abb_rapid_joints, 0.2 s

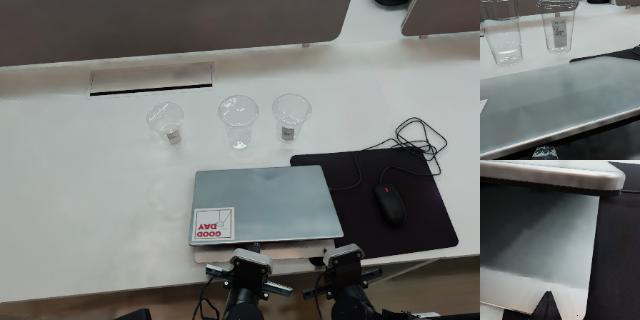R joints 66 85 4 42 51 31, 207 -138 27, 88 16 -44, 17 -98 0, 0. L joints -74 100 20 64 -51 -11, 227 18 93, 92 -34 -21, -35 -94 -1, 0. Camera 59 59 790, 47 -3 -88, -9 -100 -2
T_ROB_R: MoveAbsJ [66.3,85.4,4.4,42.1,50.8,31.1], vmax, fine, tool0;
T_ROB_R: g_MoveTo 0.0;
T_ROB_L: MoveAbsJ [-73.6,100.1,20.4,64.1,-51.5,-11.0], vmax, fine, tool0;
T_ROB_L: g_MoveTo 0.0;

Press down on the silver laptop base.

T_ROB_R: MoveAbsJ [66.3,86.4,3.9,42.0,48.5,30.6], vmax, fine, tool0;
T_ROB_L: MoveAbsJ [-71.9,95.2,21.8,58.8,-50.0,-9.8], vmax, fine, tool0;
